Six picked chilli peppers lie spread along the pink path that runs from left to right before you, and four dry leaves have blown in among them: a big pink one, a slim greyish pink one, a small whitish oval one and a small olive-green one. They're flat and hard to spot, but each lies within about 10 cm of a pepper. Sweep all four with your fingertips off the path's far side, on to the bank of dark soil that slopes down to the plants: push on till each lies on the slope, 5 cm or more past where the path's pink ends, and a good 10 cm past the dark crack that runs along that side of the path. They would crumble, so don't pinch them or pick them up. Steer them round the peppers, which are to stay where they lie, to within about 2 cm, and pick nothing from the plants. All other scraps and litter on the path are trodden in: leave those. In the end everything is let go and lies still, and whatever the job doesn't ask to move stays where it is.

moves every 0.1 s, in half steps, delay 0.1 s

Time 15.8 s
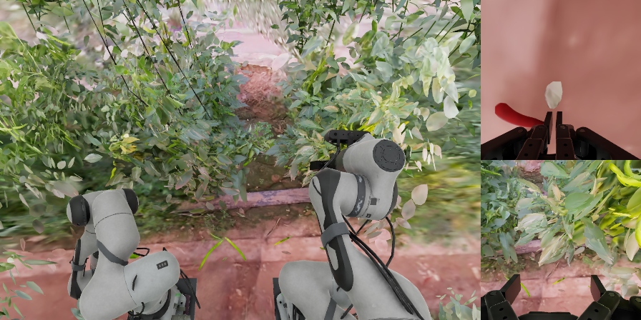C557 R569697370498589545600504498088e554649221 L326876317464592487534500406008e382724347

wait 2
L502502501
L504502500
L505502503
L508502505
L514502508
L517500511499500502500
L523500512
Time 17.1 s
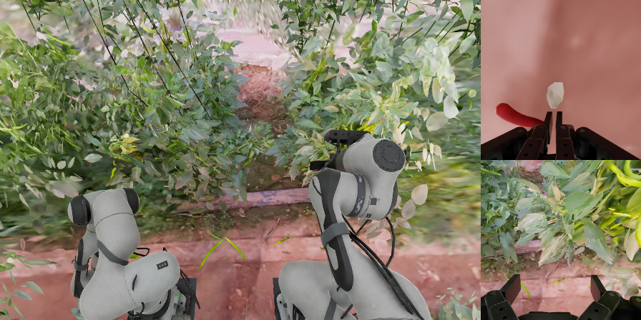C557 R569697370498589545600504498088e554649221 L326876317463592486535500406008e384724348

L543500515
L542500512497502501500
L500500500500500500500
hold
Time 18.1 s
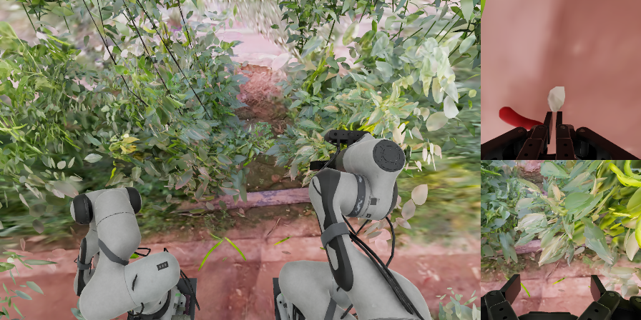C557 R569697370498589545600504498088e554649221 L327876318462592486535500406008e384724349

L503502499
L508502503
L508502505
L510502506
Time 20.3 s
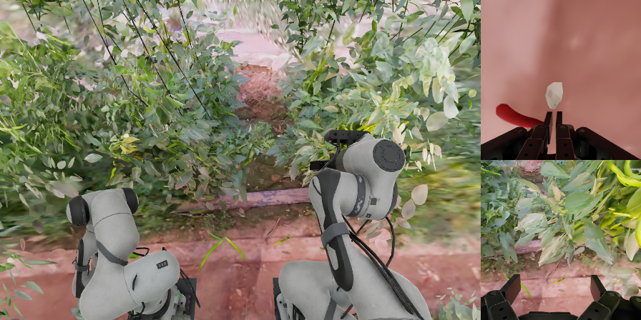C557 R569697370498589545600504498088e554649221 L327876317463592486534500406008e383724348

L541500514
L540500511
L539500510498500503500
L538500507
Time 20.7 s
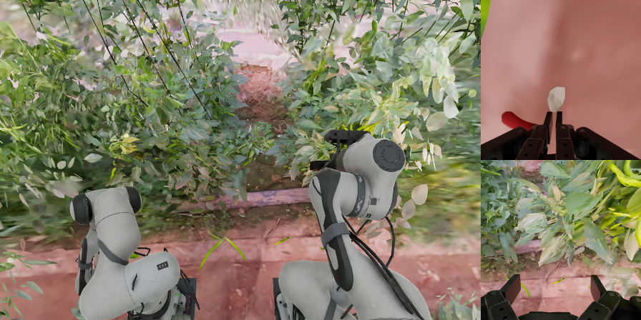C557 R569697370498589545600504498088e554649221 L330876319463592487534500406008e385724349

L536500506e534506517
L535500505497498505500
L534500502
L534500502e537508516
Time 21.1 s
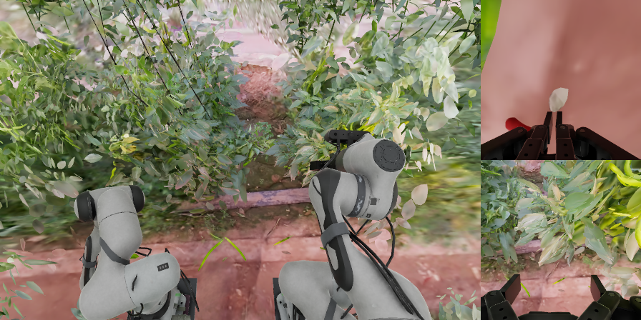C557 R569697370498589545600504498088e554649221 L332876321462591486534500406008e388724351

L534500502
L532500501497500505500
L533500500
L533500500
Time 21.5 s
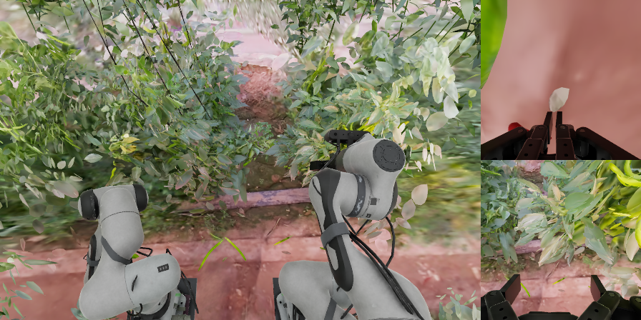C557 R569697370498589545600504498088e554649221 L335876322461591486534500406008e391724352

L532500498497500505500
L530500497497500505500
L530500497497500505500
L528500496499500506500
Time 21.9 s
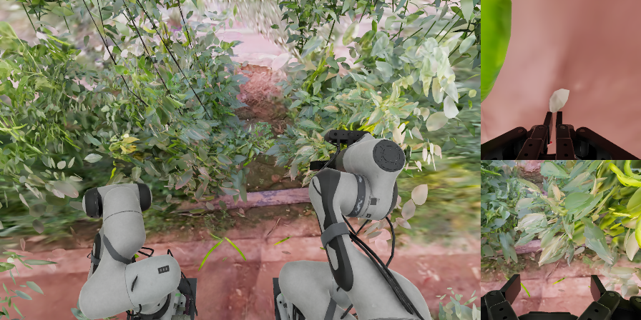C557 R569697370498589545600504498088e554649221 L338876323461591486534500406008e394724354

L528500496497500508500
L528500496497500508500
L528500496497500508500e548514514
L524500496499500506500
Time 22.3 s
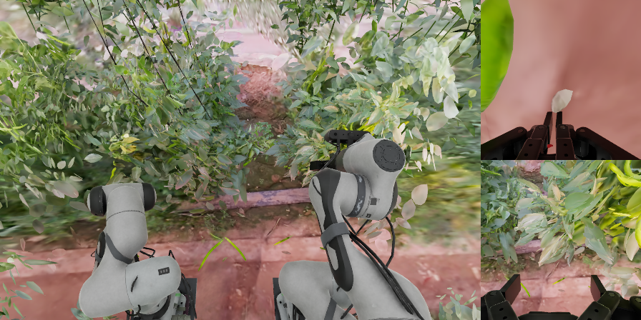C557 R569697370498589545600504498088e554649221 L341876324459590485534500406008e397725355

L518500494
L512500491
L510500492
L510500492
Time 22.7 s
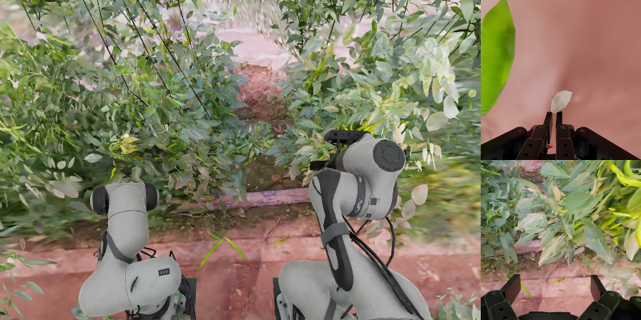C557 R569697370498589545600504498088e554649221 L341876324459590485534500406008e399725355

L510500492
L510500492
L510500492
L510500492
L510500492
L510500492
L510500492
L510500492
L510500492
L508490491498500503508
L505480489498500503508
L499478483500496500506
L492474479503492495500
L491480476504490493500
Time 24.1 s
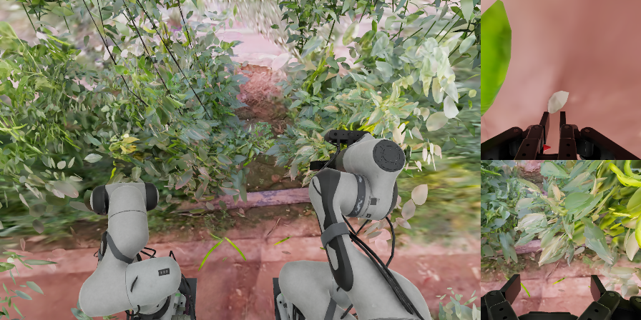C557 R569697370498589545600504498088e554649221 L342876323460590485535500406017e397724355

L488486474503490492500
L491488480503494495500
L497492486
L500494493
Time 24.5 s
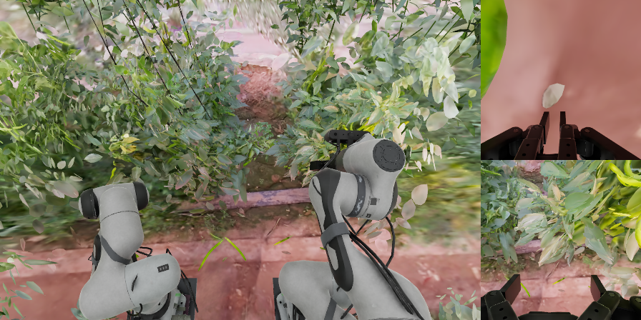C557 R569697370498589545600504498088e554649221 L340876321464592485539500408017e391723353

L501496494
L501498494
L501498494
L501500494
L503500495
L503500495
L505500496
L509500496
L511500497
L517500499
L521500501499500502500
L527500503
L531500503
L535500505498500503500
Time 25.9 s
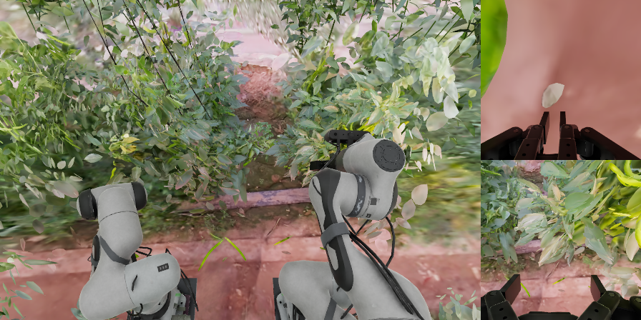C557 R569697370498589545600504498088e554649221 L341876321464592485538500408017e390722353

L537500504
L537500504
L536500503
L533500500
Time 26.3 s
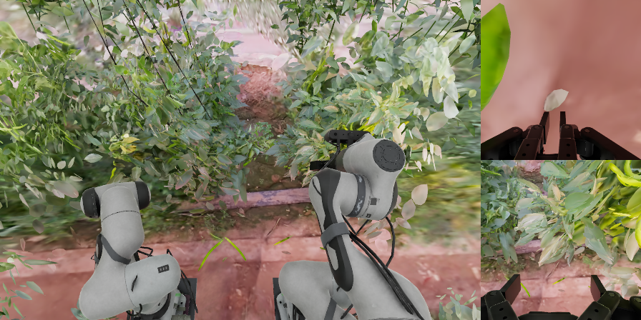C557 R569697370498589545600504498088e554649221 L344876322464592485538500407017e393722354

L532500498497496505500
L530500497499496506500e550510517
L531500500499496506500
L529500499499496506500
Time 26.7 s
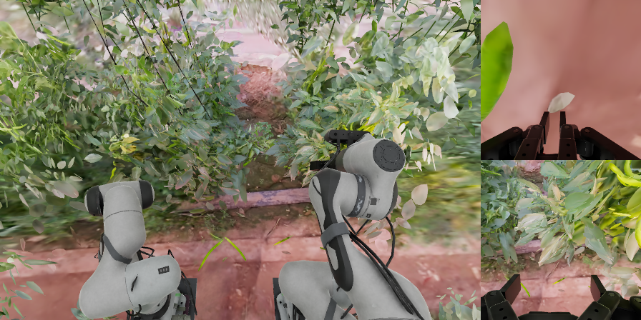C557 R569697370498589545600504498088e554649221 L347876324464592485537500407017e396723355

L525500497499496506500
L525500497499496506500
L525500497499496506500
L527500498500496504500
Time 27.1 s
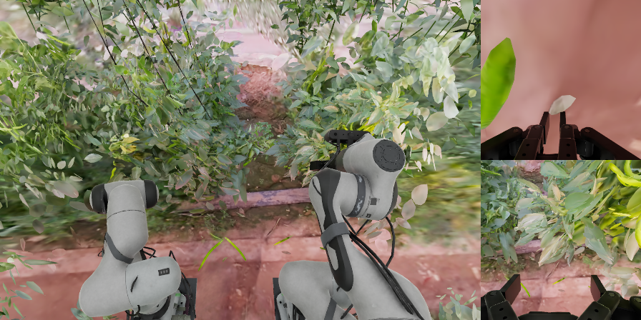C557 R569697370498589545600504498088e554649221 L349876325463591485537500407017e399723356

L530500497498496503500
L500500500500500500500
hold
hold
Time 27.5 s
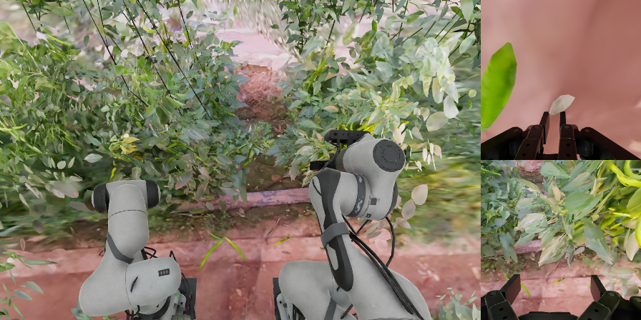C557 R569697370498589545600504498088e554649221 L350876325462591485537500407017e400723357

hold
L495484497
L492468495
L492468495
L492468495
L492470495
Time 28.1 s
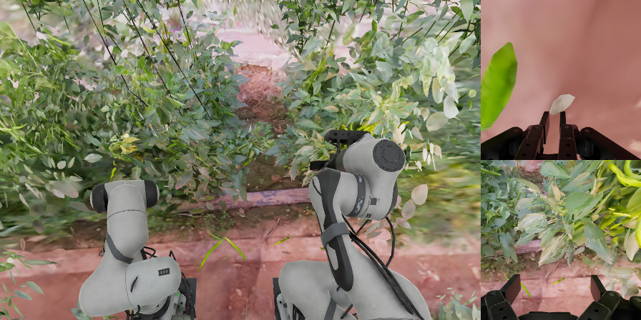C557 R569697370498589545600504498088e554649221 L350875325463592485537499407017e399722356

L494472494
L494474494
L495480497
L494488499
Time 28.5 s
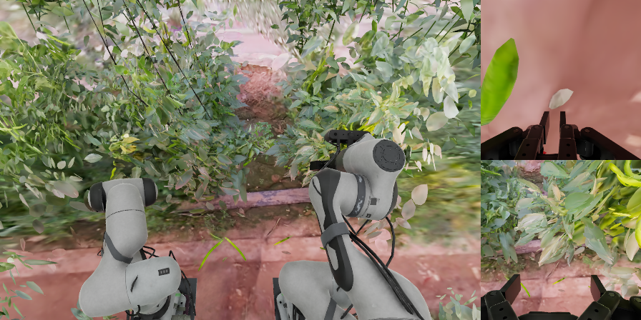C557 R569697370498589545600504498088e554649221 L350872324463592484538499407017e398720357

L494496499
L496500500
L497504501
L499504502
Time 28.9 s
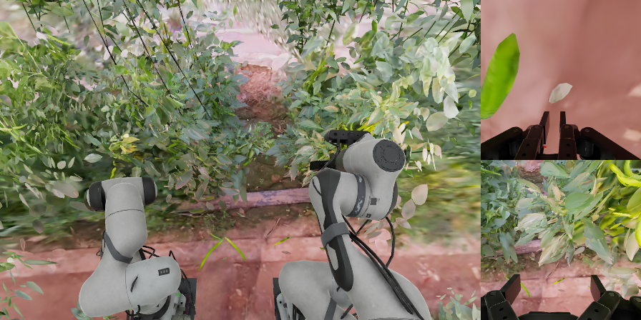C557 R569697370498589545600504498088e554649221 L349871324463592485537499407017e398719357

L499504502
L499504502
L499504502
L499504502
L499504502
L499504502
L499504502
L497504501
L497504501e503506499
L496506500503496499500e503506499
L497506498504492498500e503504499
L498504496505486496500e504502500
L499502490506482494500e506500501
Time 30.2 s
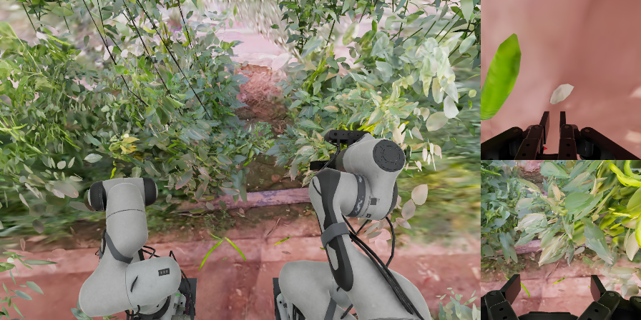C557 R569697370498589545600504498088e554649221 L349872324464592486538501408017e399719357

L502498482504480493500e507496504
L504494474501478494500e507494504
L506490468499478494500e508492505
L508488468496480495500e510490506
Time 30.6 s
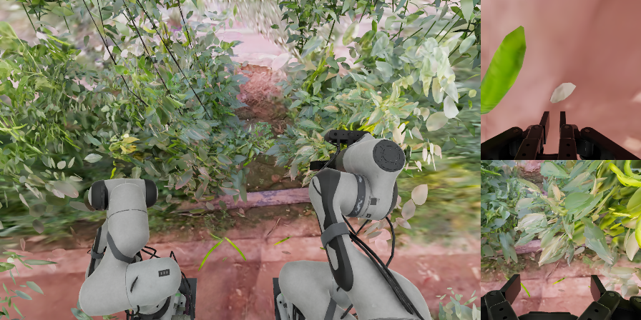C557 R569697370498589545600504498088e554649221 L348872323468594486546503411017e399720357

L510488473495484497500e510488506
L508490479494488499500e508488505
L510492485494492499500
L510494487494494499500
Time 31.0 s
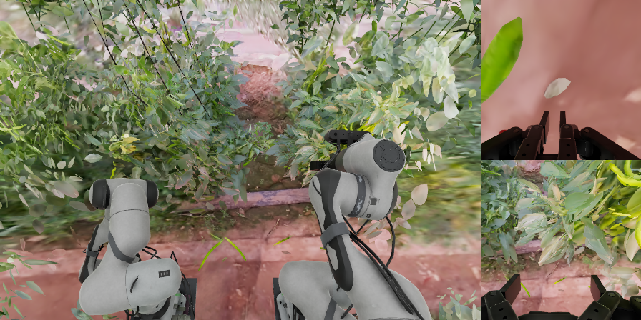C557 R569697370498589545600504498088e554649221 L348872321470594484550502413017e399720357

L509492489497494498500
L509492489497494498500
L507492493
L505492496
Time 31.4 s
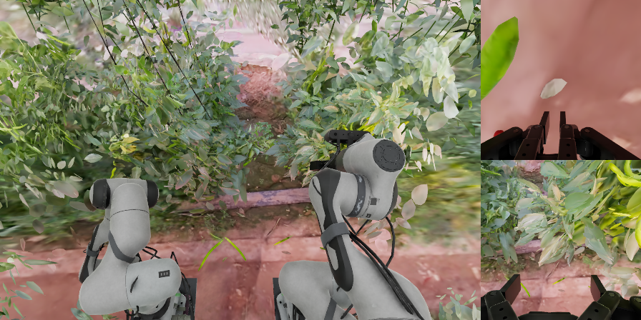C557 R569697370498589545600504498088e554649221 L349872319471594483552500414017e400720357

L503492502
L502492504
L502494504
hold
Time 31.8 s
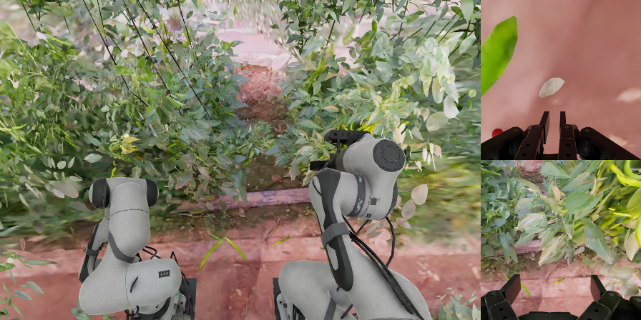C557 R569697370498589545600504498088e554649221 L349871319471594482552500415017e400719357

hold
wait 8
L500512500
L500518500
L500522500
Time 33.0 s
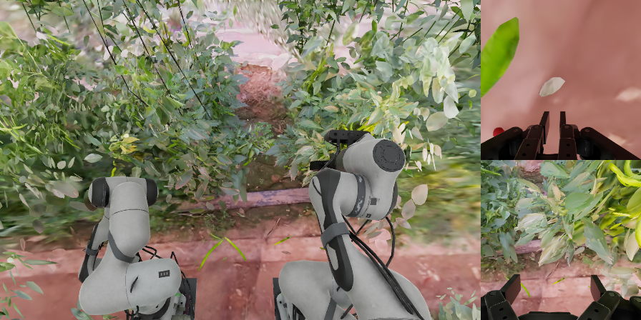C557 R569697370498589545600504498088e554649221 L349870319471594482553499415017e400718357

L497526501
L496528502
L494528501
L494526501
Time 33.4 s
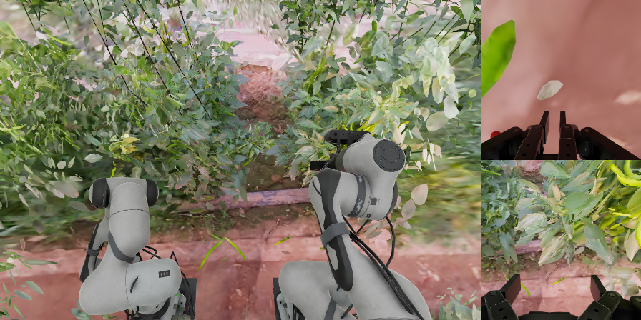C557 R569697370498589545600504498088e554649221 L350872319472594481552499415017e400719357

L494524501
L493522503
L493520503e482514491
L492520502e482512491
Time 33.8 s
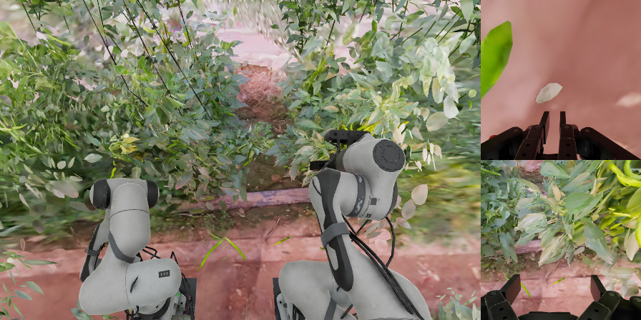C557 R569697370498589545600504498088e554649221 L350873319472594481552499414017e400720357

L492518502
L490516501
L488514500
L488512500
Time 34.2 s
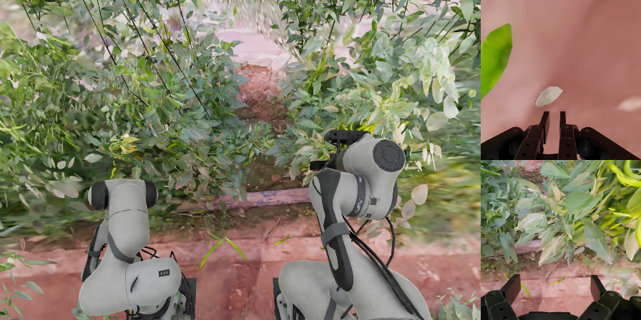C557 R569697370498589545600504498088e554649221 L350874320472594482553499415017e398721357

L488512500
L490512501
L491512499
L494508499
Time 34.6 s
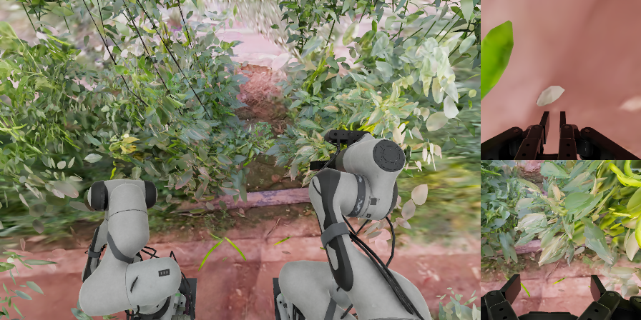C557 R569697370498589545600504498088e554649221 L350875320472594482553499415017e398721356

L497504498
hold
hold
hold
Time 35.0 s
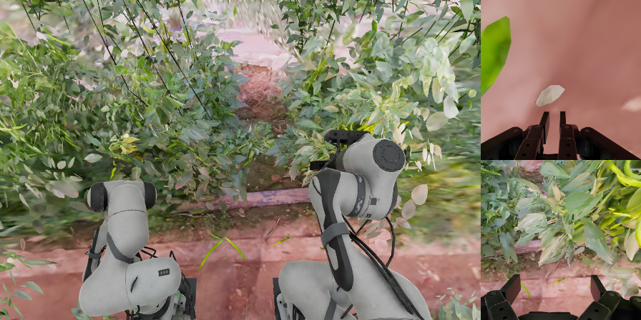C557 R569697370498589545600504498088e554649221 L349876319471594482553499415017e398722356

hold
L502500504
L504500505
L506500506
L509500508499500502500
L514500508
L519498512498502503500
L522498514
L525498513e536498513
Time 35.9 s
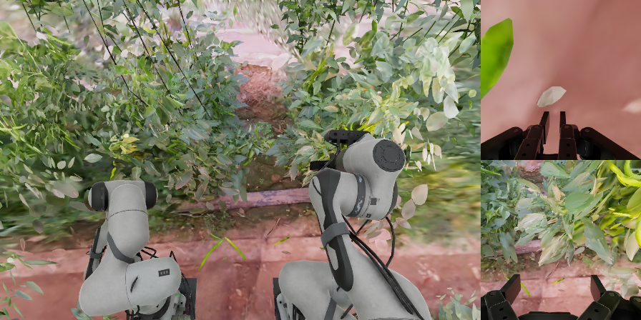C557 R569697370498589545600504498088e554649221 L350876320470594482553500415017e399722356

L526500511496502502500
L525500509
L528500508496500502500
L530500509
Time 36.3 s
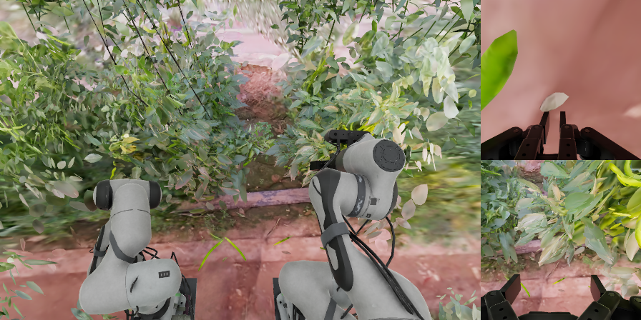C557 R569697370498589545600504498088e554649221 L351876322469593481553501415017e403722357

L531498510496502502500
L533500511
L536500511e540496511
L538500512496500502500
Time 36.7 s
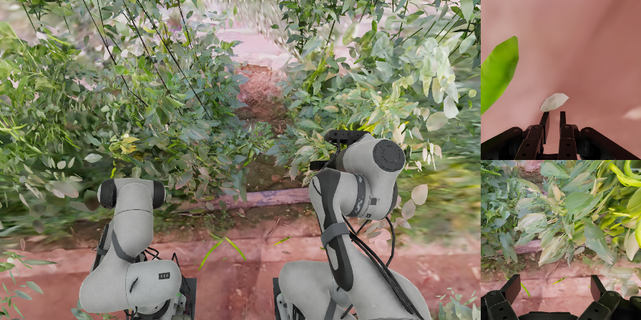C557 R569697370498589545600504498088e554649221 L352875323467592480552501415017e406722358

L539500513
L541500514496502502500e546496510
L541502514
L539502513
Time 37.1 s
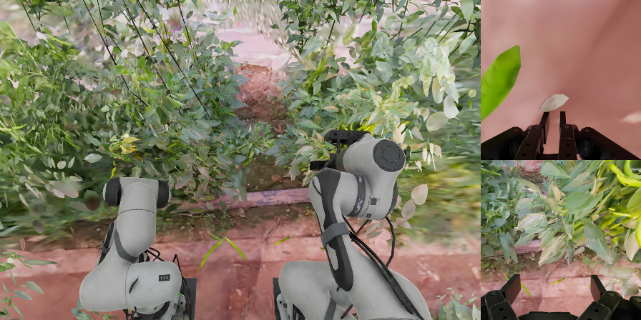C557 R569697370498589545600504498088e554649221 L354875324465591479553501415017e410723359

L539502513496502500500
L541502514
L543502515496502500500
L543502515
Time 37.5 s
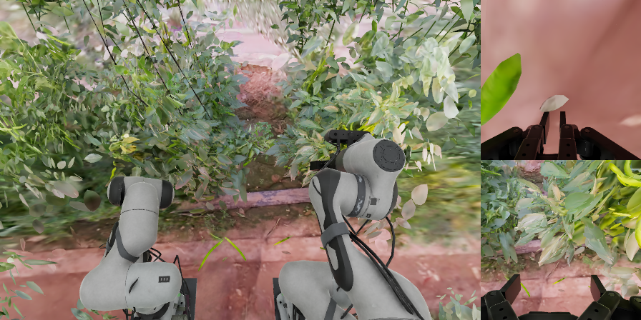C557 R569697370498589545600504498088e554649221 L355875324463590478553501415017e413723360

L544502516496502500500
L544502516497502501500
L543504518496502502500
L545504519
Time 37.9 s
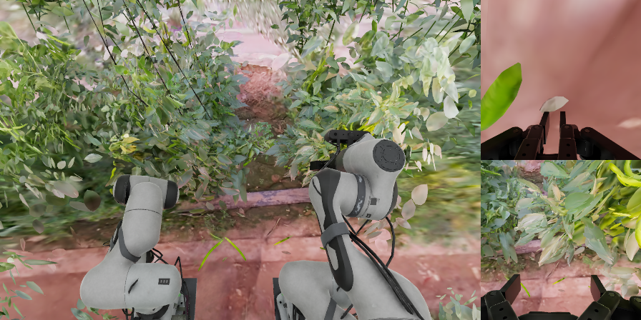C557 R569697370498589545600504498088e554649221 L357875326462590477552500415017e418723360

L542504516496500502500
L540504515
L538504514498498503500
L538504514
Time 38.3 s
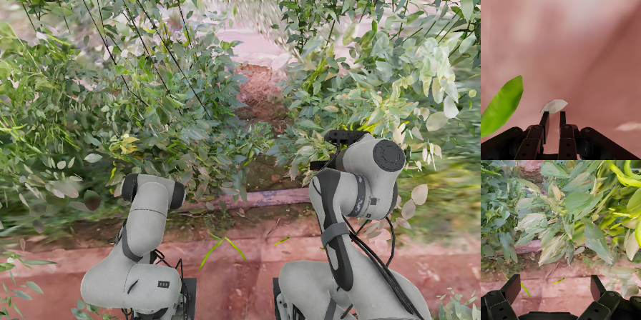C557 R569697370498589545600504498088e554649221 L360875327460588476551500414017e424723361

L535504512
L530504509499498502500
L517500503501498498500
L505496496502498497500
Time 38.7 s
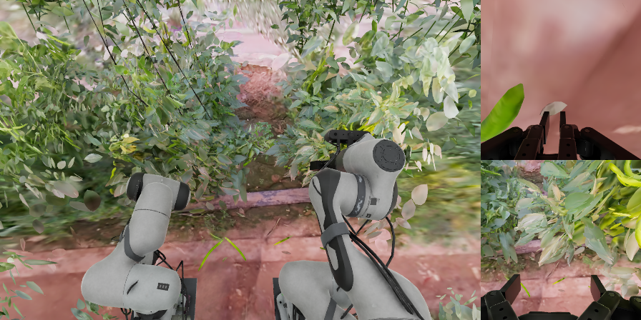C557 R569697370498589545600504498088e554649221 L362875328459588475551499414017e427723361

L500502493503498495500
L496506491504498493500
L500504493503498495500
L503504495
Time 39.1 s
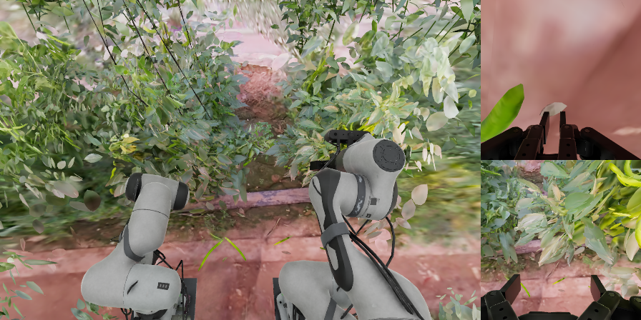C557 R569697370498589545600504498088e554649221 L362875328460589476552500415017e426723361

L508502498498500499500
L513502501
L518502504496500502500
L522502507
L527502510494502506500
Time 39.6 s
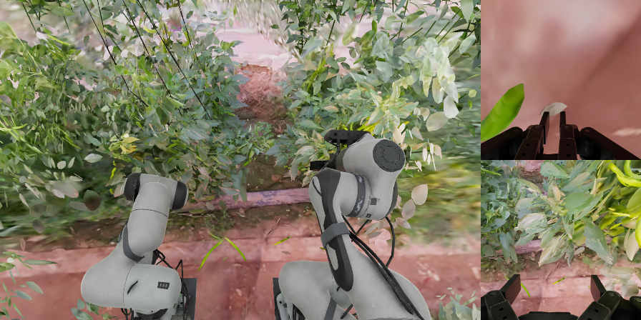C557 R569697370498589545600504498088e554649221 L362875328460589476553500415017e426722361

L532504513494502506500
L533504516496500507500
L532504517497500508500
L529504518495494511500
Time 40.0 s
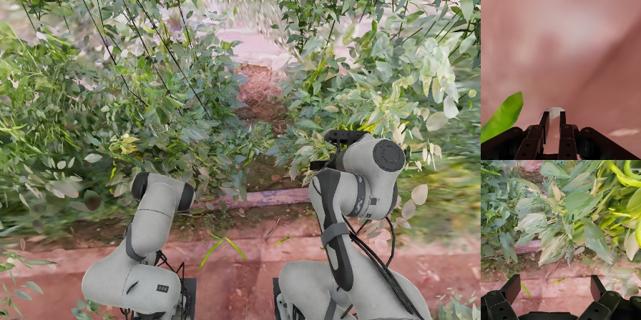C557 R569697370498589545600504498088e554649221 L365875329458587473552499414017e433723360

L527504517493488515500
L524504518493484515500
L522504518495484516500
L501498510502500504500
